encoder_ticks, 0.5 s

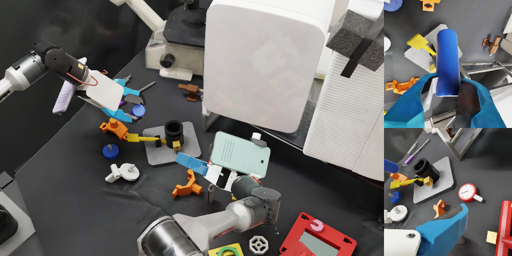R joints -15 94 -58 67 62 61, 389 -142 135, 47 69 -56, 51 -73 -47, 135. L joints -8 96 -93 -15 66 28, 422 93 165, 48 -34 -81, 87 28 40, 27. Camera -191 -482 1119, 53 34 -78, 54 -84 0
1876,3118,1392,2810,2759,2738,135,1954,3140,987,1878,2802,2362,27

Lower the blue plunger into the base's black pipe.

1876,3118,1392,2810,2759,2738,135,1958,3166,949,1753,2778,2141,0
